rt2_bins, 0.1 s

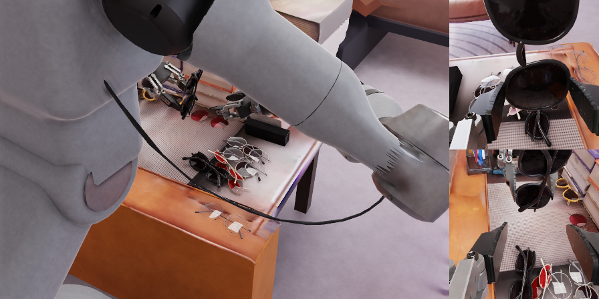R 400 -8 223, 15 88 -46, 99 -12 8, 56. L 417 101 176, 1 -87 -49, -100 -3 3, 55. Camera -392 -536 864, 65 43 -63, 55 -83 1

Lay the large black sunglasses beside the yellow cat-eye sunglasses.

0 127 133 114 106 125 121 115 134 146 121 152 129 128 157
